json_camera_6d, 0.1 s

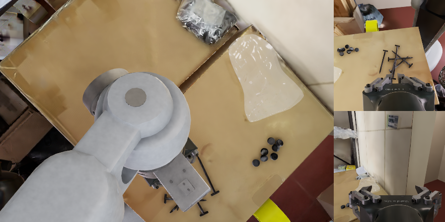R 413 151 589, -28 -94 17, 96 -27 11, 102. L 23 111 610, 19 33 92, -78 62 -6, 14. Camera 729, 12 5 -99
{"right": {"position": [0.413, 0.151, 0.589], "rotation": [0.059, -0.193, -0.980, 0.958, -0.266, 0.110], "gripper": 0.102}, "left": {"position": [0.023, 0.111, 0.610], "rotation": [0.597, 0.708, -0.376, -0.779, 0.624, -0.063], "gripper": 0.014}}

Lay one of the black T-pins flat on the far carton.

{"right": {"position": [0.413, 0.151, 0.589], "rotation": [0.059, -0.193, -0.980, 0.958, -0.266, 0.110], "gripper": 0.102}, "left": {"position": [0.051, 0.107, 0.619], "rotation": [0.481, 0.813, -0.328, -0.872, 0.483, -0.082], "gripper": 0.014}}
